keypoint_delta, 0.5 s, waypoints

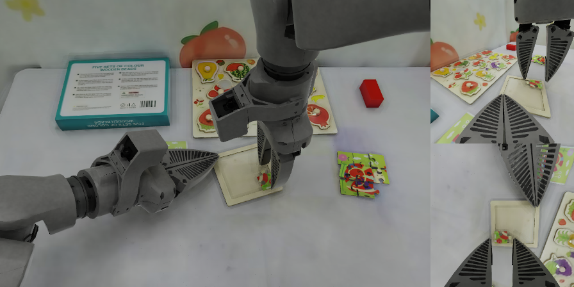R 112 548 297, 9 99 -6, -30 9 95, 43. L 9 564 327, 72 47 51, 57 1 -82, 0. Camera 584, 2 84 54, 100 -3 0

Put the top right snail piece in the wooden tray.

R708504533458505500504498515 L498504499498501500498502500
